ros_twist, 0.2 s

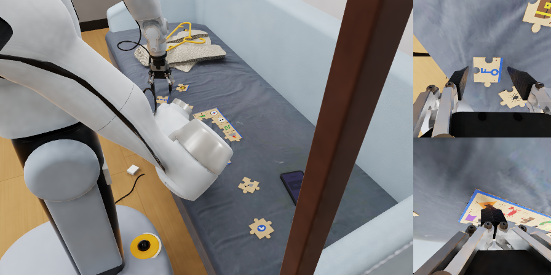R 397 84 11, 42 22 -88, -47 88 0, 0. L 396 536 24, 0 -1 -100, 89 -46 0, 63. Camera 81 -682 823, 30 70 -64, 92 -40 -1

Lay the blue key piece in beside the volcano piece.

right_twist: {linear: {x: 0.000, y: 0.000, z: 0.000}, angular: {x: 0.00, y: 0.00, z: 0.00}}
right_gripper: {position: 0.000}
left_twist: {linear: {x: -0.001, y: 0.002, z: -0.030}, angular: {x: 0.00, y: 0.00, z: 0.00}}
left_gripper: {position: 0.064}
